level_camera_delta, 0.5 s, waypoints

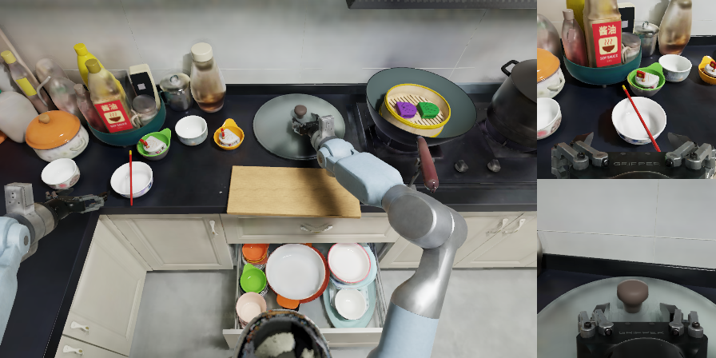R 124 815 853, -24 35 91, 97 0 25, 70. L -474 724 474, 7 61 79, 100 0 -9, 99. Camera 891, 0 82 58, 100 0 0

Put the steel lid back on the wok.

R494506517501500500460 L500500500500500500501
